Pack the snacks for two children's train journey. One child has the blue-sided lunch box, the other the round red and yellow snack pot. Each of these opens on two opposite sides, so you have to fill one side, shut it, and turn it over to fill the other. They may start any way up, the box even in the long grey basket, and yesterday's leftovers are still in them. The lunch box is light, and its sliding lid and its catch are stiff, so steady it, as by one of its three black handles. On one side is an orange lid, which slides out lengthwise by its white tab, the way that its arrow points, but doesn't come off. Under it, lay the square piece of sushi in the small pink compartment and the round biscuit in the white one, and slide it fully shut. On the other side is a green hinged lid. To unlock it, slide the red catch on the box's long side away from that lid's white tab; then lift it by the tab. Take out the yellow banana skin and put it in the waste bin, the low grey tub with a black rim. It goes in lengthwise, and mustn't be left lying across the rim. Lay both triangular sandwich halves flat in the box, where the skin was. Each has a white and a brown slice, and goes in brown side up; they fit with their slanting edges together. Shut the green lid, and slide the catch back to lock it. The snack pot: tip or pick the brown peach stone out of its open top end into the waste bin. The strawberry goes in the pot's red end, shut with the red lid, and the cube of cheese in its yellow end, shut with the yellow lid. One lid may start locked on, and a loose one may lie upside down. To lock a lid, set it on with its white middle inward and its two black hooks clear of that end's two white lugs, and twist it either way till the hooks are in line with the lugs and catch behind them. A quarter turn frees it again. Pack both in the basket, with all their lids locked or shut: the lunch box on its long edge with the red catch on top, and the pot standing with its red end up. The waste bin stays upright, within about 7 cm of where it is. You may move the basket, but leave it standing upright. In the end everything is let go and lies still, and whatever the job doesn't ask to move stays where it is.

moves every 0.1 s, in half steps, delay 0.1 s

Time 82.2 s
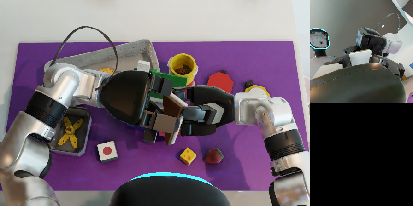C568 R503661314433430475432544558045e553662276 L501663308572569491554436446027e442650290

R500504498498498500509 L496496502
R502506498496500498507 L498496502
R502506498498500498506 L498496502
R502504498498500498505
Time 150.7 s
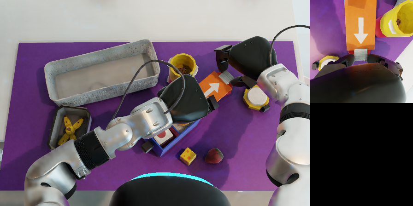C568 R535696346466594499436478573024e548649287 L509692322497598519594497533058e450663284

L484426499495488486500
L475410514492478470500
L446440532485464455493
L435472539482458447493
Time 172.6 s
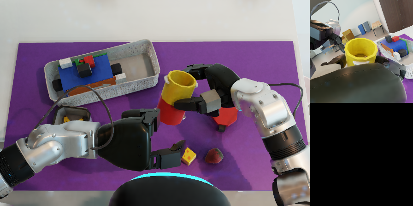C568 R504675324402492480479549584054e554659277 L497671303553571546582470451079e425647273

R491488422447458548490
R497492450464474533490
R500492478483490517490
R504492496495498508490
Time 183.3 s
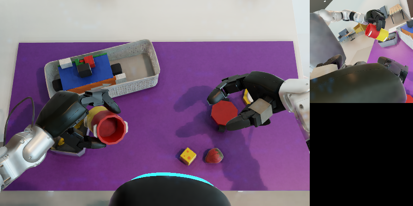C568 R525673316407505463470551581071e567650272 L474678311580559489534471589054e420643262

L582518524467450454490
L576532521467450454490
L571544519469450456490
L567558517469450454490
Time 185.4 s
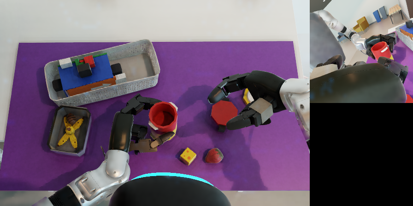C568 R525672316407505463470550581071e567650272 L499692319595512530470504595054e441672261

L494524502
L496514502
L498506500
L498504500498500502525
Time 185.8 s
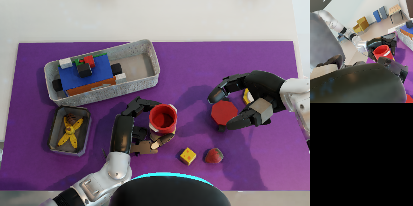C568 R525672316407505463470550581071e567650272 L499695319594514531468504595054e442673261

L498502500500500500525
L498502500500500500521
L498502500500500502514
L498504500498500502510
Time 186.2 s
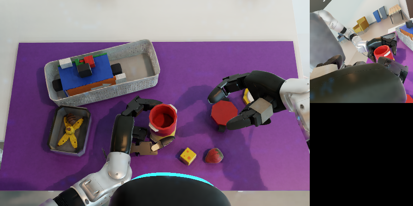C568 R525672316407505463470550581071e567650272 L499694319594513531469503595065e442673261

L498504500498500502508
L498502500500500500506
L500500500500500500506
L500500500500500500505
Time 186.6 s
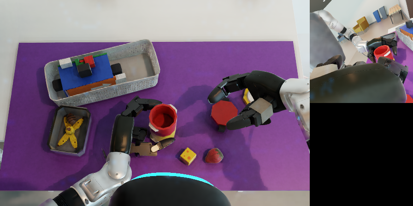C568 R525672316407505463470550581071e567650272 L499695319594514531469504595069e441672261

L500500500500500500505
L500500500500500500505
L500500500500500500505
L500500500500500500505
R501518492517492481500 L484482495500500500505
R505534484536482463500 L469462490
R507548479551474450496 L457446489
R507550481555472448500 L459438491
R505548482557472448495 L474456496
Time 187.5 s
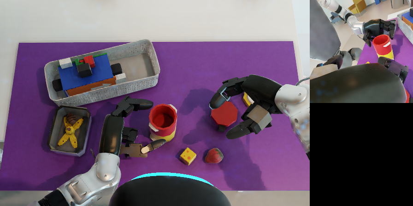C568 R526678314415531458471539588071e569650269 L493689317594516530469503595070e436669259

R505548480555472448500 L490476499
R504546478555472448494 L498492502
R504548478555472448495 L496496504
R506548477555472448493 L496498504
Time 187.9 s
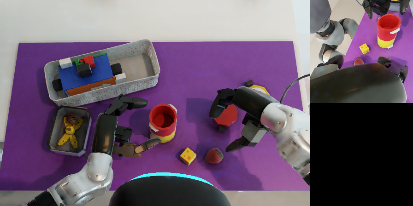C568 R527688310440571464465516592066e572650264 L491686316594514530470504595070e433667258

R506548477555470448495 L496496504
R508548477555472448493 L498498502
R508550477555472448495
R507532485536482465500
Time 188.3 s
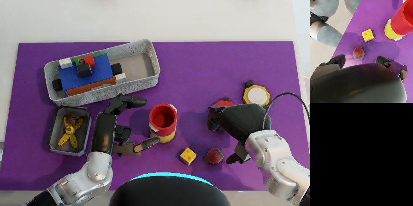C568 R528696306469594483452500588060e572651261 L491685316594514530469504595070e433667258

R503516492517490483500
R500506496504498494500
R500504498
hold
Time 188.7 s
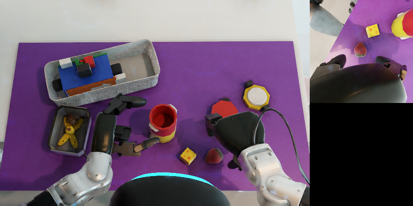C568 R528698305476597489448497586059e572652260 L491685316594514531469504595070e433667258

hold
hold
hold
R494528494 L472482498
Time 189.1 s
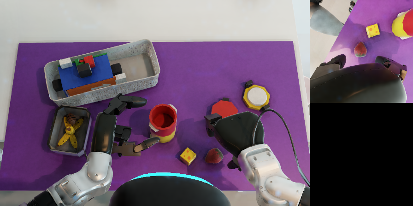C568 R528698305477597489448497585059e571653260 L491685316594514531469504595070e432666258

R485556489 L446462496
R489556493 L429446495
R498538496 L430436499
R502516500 L456452501
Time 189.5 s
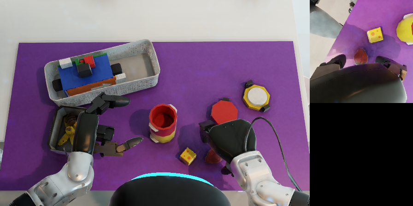C568 R526705304477597489448497586059e570657260 L481681315594517531468504595070e427661255

R500508498 L482470503
R500504500500500500460 L500486504
R500502500500500500460 L498494502
R500502500500500500460 L498496502
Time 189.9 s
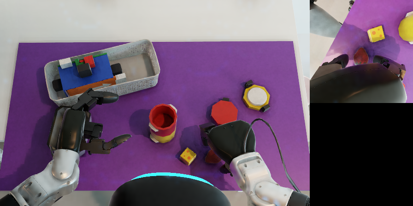C568 R526706304477597489448497586034e569657260 L478676315594514531468504595070e424656254

R500502498500500500468 L498496502
R500502500500498500477
R500500500500500500478
R500500500500500500478
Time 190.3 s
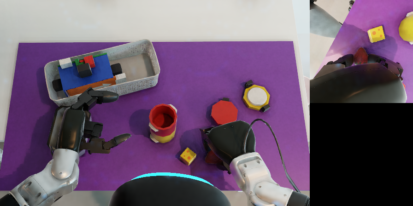C568 R526707304477597489448497585026e569657260 L478676315594514531469504595070e423656254

hold
hold
R500474500
R500448500
R485404509502484500490
